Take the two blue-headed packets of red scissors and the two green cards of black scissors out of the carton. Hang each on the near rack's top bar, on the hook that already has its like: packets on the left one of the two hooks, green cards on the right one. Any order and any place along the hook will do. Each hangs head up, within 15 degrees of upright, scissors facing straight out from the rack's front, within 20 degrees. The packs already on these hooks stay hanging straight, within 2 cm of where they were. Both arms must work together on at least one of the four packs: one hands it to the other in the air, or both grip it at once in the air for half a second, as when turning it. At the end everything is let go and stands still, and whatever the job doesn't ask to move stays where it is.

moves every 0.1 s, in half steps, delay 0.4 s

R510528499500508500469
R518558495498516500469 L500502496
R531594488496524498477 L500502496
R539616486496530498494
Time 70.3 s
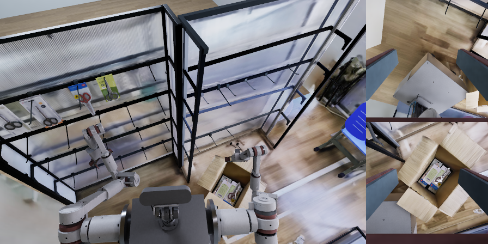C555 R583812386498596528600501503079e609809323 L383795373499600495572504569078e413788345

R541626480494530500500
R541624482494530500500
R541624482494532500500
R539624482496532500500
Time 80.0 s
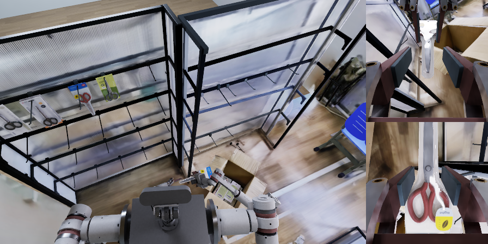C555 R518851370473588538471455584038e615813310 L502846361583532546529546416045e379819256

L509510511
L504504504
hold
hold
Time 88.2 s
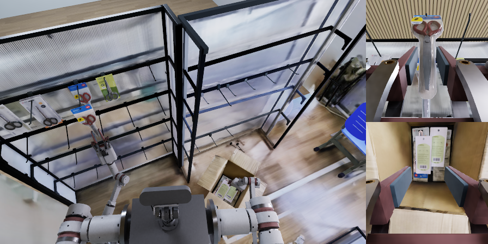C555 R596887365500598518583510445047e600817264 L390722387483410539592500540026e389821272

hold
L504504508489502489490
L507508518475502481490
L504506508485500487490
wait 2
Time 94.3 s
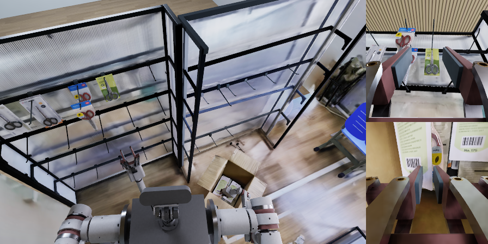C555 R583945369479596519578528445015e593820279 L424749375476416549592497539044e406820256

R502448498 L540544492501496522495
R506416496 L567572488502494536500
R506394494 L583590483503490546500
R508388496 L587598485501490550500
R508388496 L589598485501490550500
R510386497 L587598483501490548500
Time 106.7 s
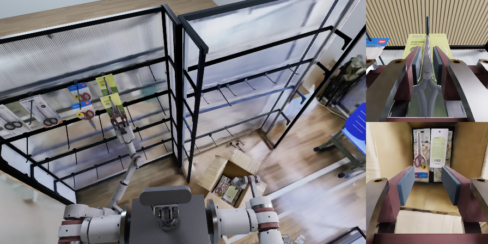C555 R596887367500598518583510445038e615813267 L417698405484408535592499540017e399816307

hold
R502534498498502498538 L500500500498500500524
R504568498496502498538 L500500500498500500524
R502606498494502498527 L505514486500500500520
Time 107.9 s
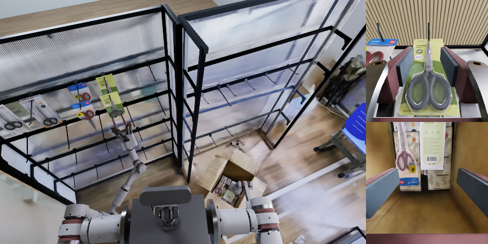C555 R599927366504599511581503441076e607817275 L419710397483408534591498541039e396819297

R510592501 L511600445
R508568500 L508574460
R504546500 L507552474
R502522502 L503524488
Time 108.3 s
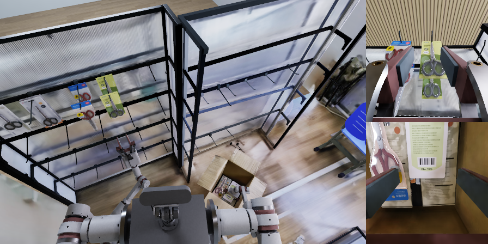C555 R602953365505599510580502441076e602819287 L422734382484408535592499540039e392822279

R500504500 L502506498
R500500502
hold
hold
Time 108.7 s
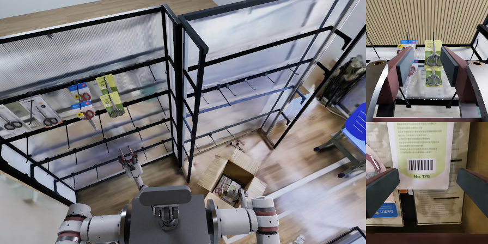C555 R604966365505599510580502440076e598819299 L423747375483408535591499541039e392822271

hold
hold
hold
R500504506500500504500
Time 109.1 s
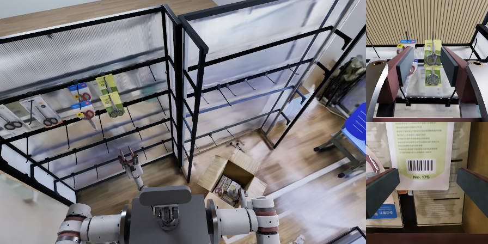C555 R604967365505599510580502440076e598818301 L423748374484408535591499540039e392822270

R501508514502498506500
R501504510
hold
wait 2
R502508500
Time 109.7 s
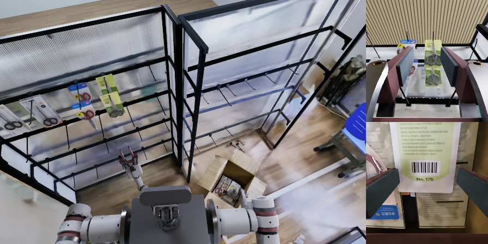C555 R603968366502599511581504442076e598818303 L423748374483408535591499540039e392822270

R502514500
R500514502502502500500
R498514500
R498508498
hold
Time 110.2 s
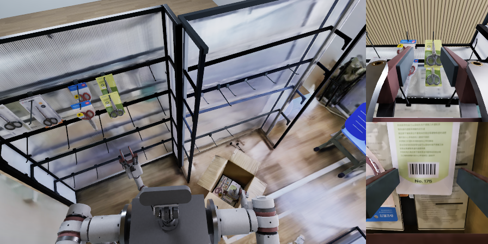C555 R604969366503599511581504441076e598818305 L423748374483408535591499540039e392822270

hold
hold
R500498500500500502486
R502494500500500502486
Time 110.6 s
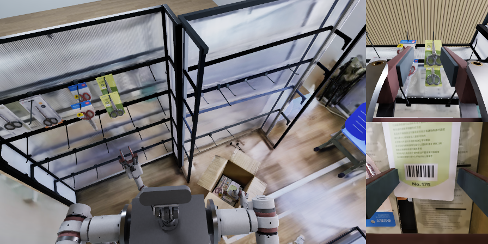C555 R604971367503599512580505441077e597817309 L423748374483408535591499540039e392822270

R502496498500500500489
R502500498500500500495
hold
hold
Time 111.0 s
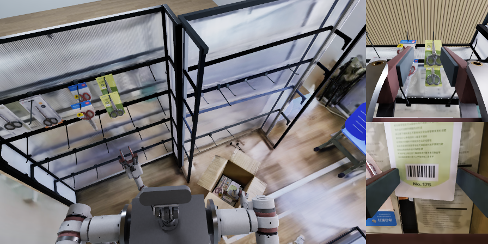C555 R604970367502599512580506441071e597817309 L423748374483408535591499540039e392822270

hold
R500500500500500500507
R502494498500500500490
R506490496
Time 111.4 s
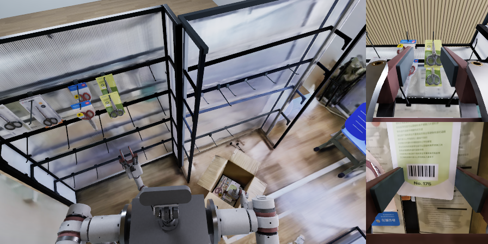C555 R604970368501599512580506441066e597817308 L423748374483408535591499540039e392822270

R506494496500500500489
R502498498500500500494
hold
hold
hold
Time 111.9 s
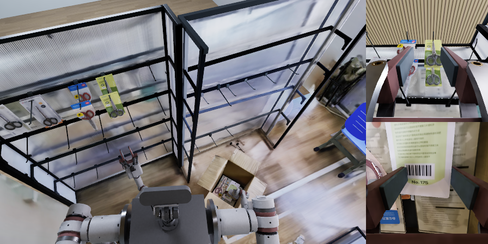C555 R604969368501599512580506440057e598818306 L423748374483408535591499540039e392822270

R504496498500500500486
R506494496500500500486
R504496496500500498490
hold
hold
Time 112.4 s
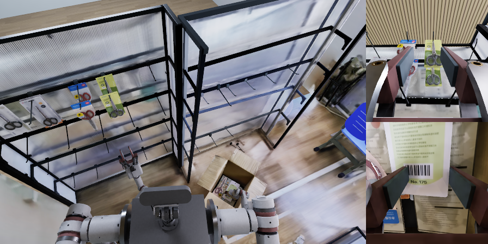C555 R605968367501599512580506441053e598818305 L423748374483408535591499540039e392822270

hold
hold
R502500498500500500486
R502502498500500500486
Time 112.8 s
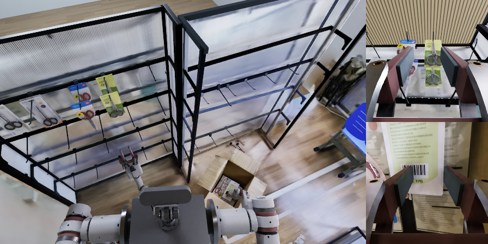C555 R605967367502599512580506440042e599818303 L423748374483408535591499540039e392822270

R502500500500500500488
R502500500500500500490
R500500498500500500491
R500500500500500500491
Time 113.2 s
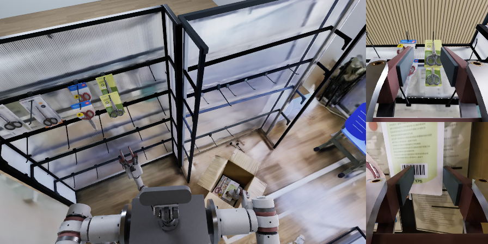C555 R606967367502599512580506440039e599818303 L423748374483408535591499540039e392822270

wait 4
R500496500
R500492500
R502486498500500500464
R500480498500500500466
R500476498500498500475
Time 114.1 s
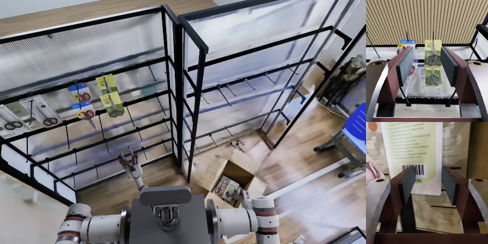C555 R606967367502599512580506440036e599818302 L423748374483408535591499540039e392822270

R500474498500498500482
R502474498500500500485
R502482498500500500488
R500482498500500500490
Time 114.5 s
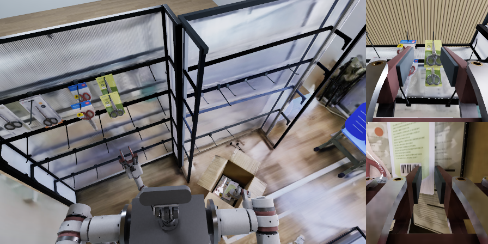C555 R606964367502599512580506440017e600818298 L423748374483408535591499540039e392822270

R500476500500500500493
R500478502500500500494
R500478500500500500495
R500474500
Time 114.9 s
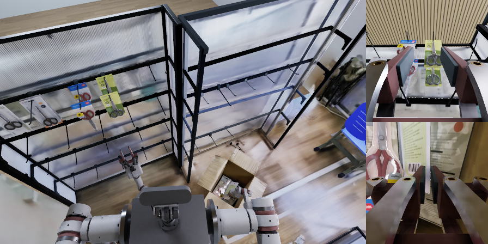C555 R605959367501599512580506441007e602819293 L423748374483408535591499540039e392822270

R500472502
R500480502
R500480502
R500474500
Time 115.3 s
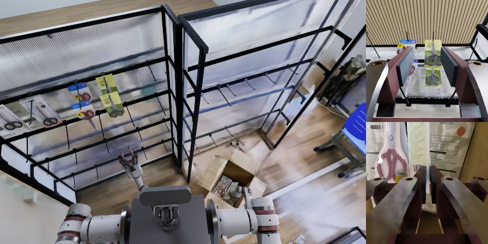C555 R605955367501599512581506441005e603819289 L423748374483408535591499540039e392822270

R500480502
R500494500
hold
hold
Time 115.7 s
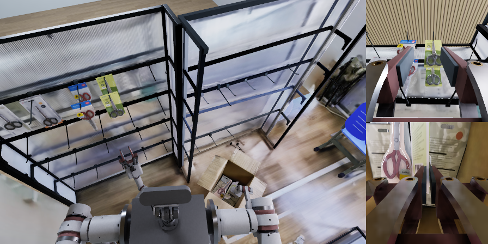C555 R605949367501599512581506441004e604818286 L423748374483408535591499540039e392822270

hold
R496472504 L520522495499498512500
R492444506 L541544490497496522500
R489410509 L565572484494496536500
R485388511 L583588479493496546500
R485380515 L587596477491494550500e476494465
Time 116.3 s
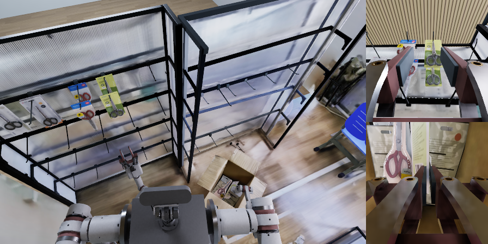C555 R604947367501599512581506441004e605818284 L424748374485408535591501541039e391822270

R485382513 L585596477491494550500e484494461
R485382513 L583596477491494548500
R483380515 L585596477493494548500
R483380515 L585596477493496548500
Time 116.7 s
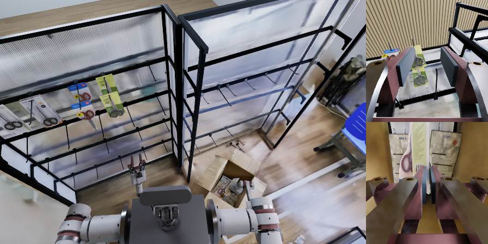C555 R602930369501599512580506441004e608817278 L436761371505408538587523543039e386821267

R483380515 L585596477491496548500
R479382517502502500496 L584594475491494548500
R473382519500504500496 L584594473493494548500
R449394515496512504496 L584594473493494548500e510492457
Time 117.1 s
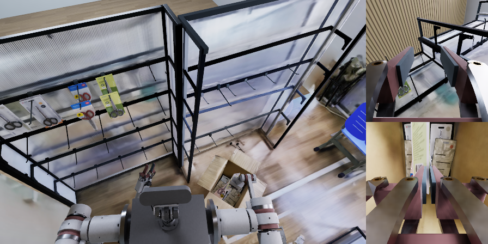C555 R598902370501599511581505441004e611816276 L457783365539420545568558545039e381820259

R429404514496520508496 L584594475493494548500e519492455
R405422511491526512496 L581592477493494546500
R391438508487532513496e402514571 L584592475491494546500
R381444507487534513496e392510564 L584592475491494548500
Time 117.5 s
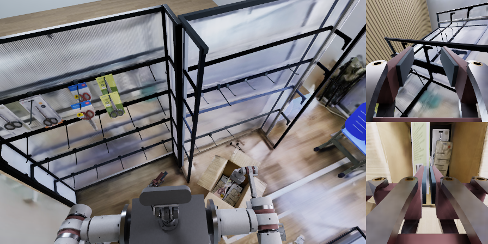C555 R594880372502600510580504440004e612816281 L474802361561439550543579544039e379819253

R380446505487536515496 L584590473493496548500
R382448505487536515496 L584588473493496546500
R384448505487534515496 L584590475493494546500
R384448493487528513496 L586588475493494546500
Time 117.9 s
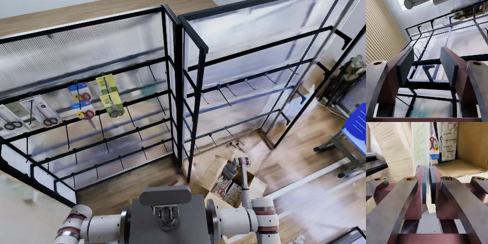C555 R573862373495600501562504422004e595819296 L494825356577471557505592539039e384817243

R385448483489524509496 L585588477491494546500
R400454468496512506496 L576558506494496530500
R414458457 L564528536497498514500
R440470465 L542510542
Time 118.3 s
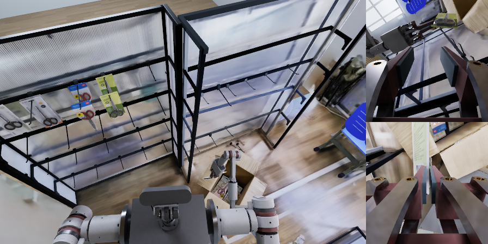C555 R552853373485599494542501409004e576819305 L510843351580499560474590536039e393815237

R457480476 L526500534
R479490489 L513500519
R492498496e508502502 L504500506
R500500500e512502505
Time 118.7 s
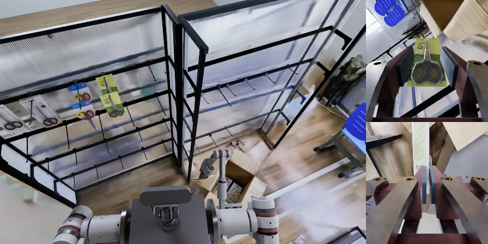C555 R529842367480598492532499405004e560816307 L527857353575521562452582530039e410814238

hold
hold
hold
L517500523498498500500
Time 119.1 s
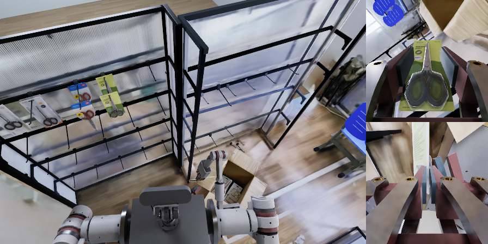C555 R525840364480598492531498405004e557816306 L529857356575521562452582531039e413815241

L532500544494496500500
L537494554494496498500
L535496552
L522498537
L511498523
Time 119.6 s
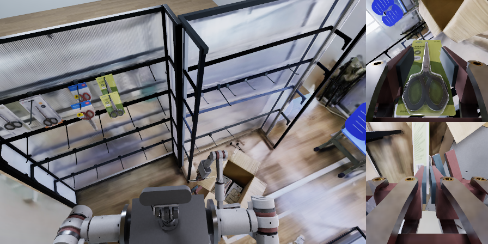C555 R525840364480598492531498405004e558816306 L531858359575522563451582529039e416815244

L504498508
hold
hold
hold
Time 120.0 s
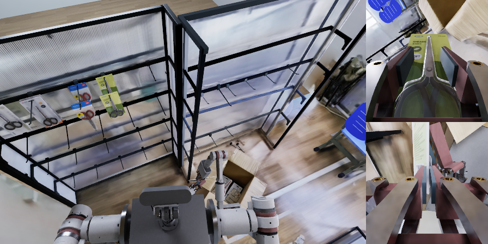C555 R525840364480598492531498405004e558816306 L537856368574522563452583527039e422816251

L500502500500500500461
L498502500500500500461
L498502500500500500473
L498504500500500500483
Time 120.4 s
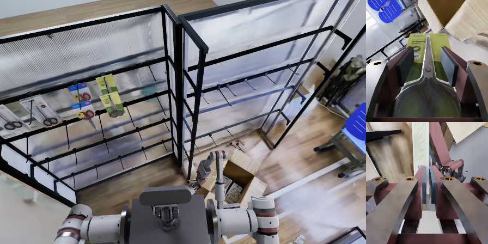C555 R525840364480598492531498405004e558816306 L538857368574522563452583527039e422816252

L500502500500500500483
L500502500500500500483
hold
hold
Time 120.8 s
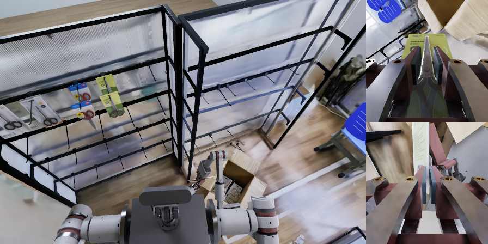C555 R525840364480598492531498405004e558816306 L537857368574523563452583527017e422816252

hold
R504480502500502500536
R508460502500502500536
R539448512500500500529
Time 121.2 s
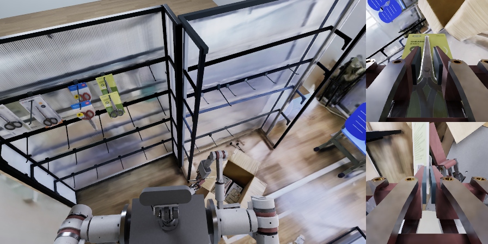C555 R525840364480598492531498405004e558816306 L537857368574522563452583527017e422816252

R567444520500500500510
R599480524504498498500e576502536 L470498490
R619518521506492496500e600514504 L441496483
R618562509508482492500 L405496473
R598590498513474489500 L384494463
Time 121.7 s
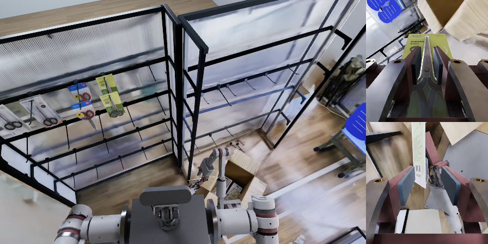C555 R531832365480598490532497405038e561815311 L537857368574523563451583527017e421816252

R593602487513472487500 L381472471501502490490
R591602487515472489500 L387446484503502478490
R591602487513472489500 L406418503508504464490
R591604485513470487500 L423402516506504456490
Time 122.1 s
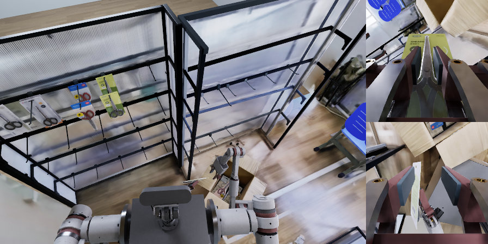C555 R551835369482598495539502408038e576817313 L525856366574522564452584527017e410818249

R591604485513470487500 L429396522507504454490
R591604481513470489500 L431392524509506452490
R583594485511474489500 L430394526509506452490
R577586482509478488500 L432392526509504452490e495504520
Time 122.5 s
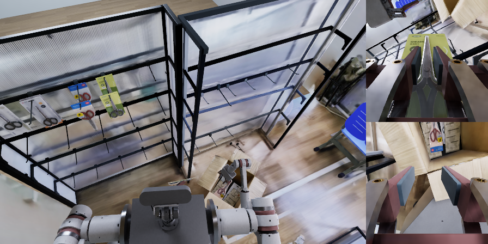C555 R569856369491600504558508419038e595820293 L503846362578508562467590529017e386817245

R553562489508482492500 L433392524509504450490e507506518
R539542490504488496500 L433392524509504450490
R518522495502494498500 L432392526507504452490
R506506496 L432390526507504452490
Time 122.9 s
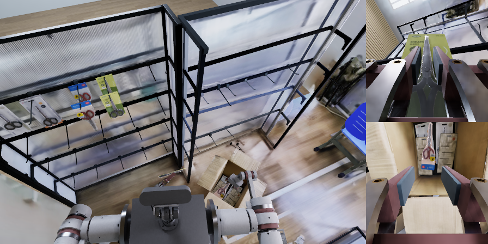C555 R588878366498599513575510435038e611816273 L488821367577475559503594535017e376817250

L433390524509504452490
L433390524509504450490
L433390524509504450490
L435390524509504450490
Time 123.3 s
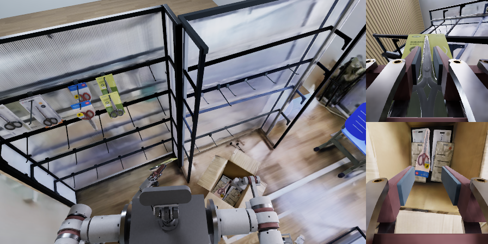C555 R596887366500598518582510443038e617813266 L471795372562443554542582539017e378819256

L433388524509504450490e567508524
L433388524509504450490e575506524
L431388524509504450490
L431388524509504450490
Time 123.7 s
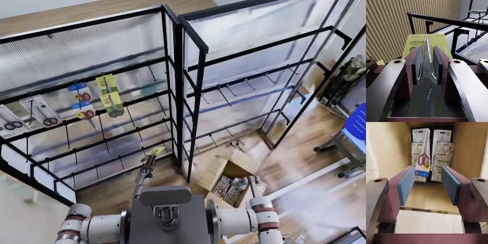C555 R596887366500598518582510444038e617813266 L456772377538421548570558541017e385821263

L433386524506504456490
L436386526506504460490
L440386531506502472490
L448384537503500482490
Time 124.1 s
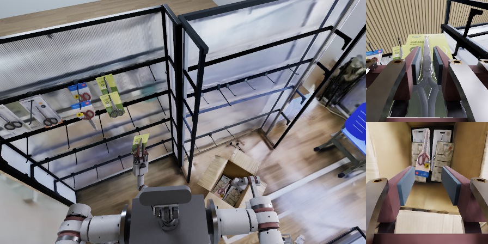C555 R596887366500598518582510444038e617813266 L441748383507410542587526541017e399822269

L454392535502500492490e506494566
L462402534e490494570
L475426525
L479448515
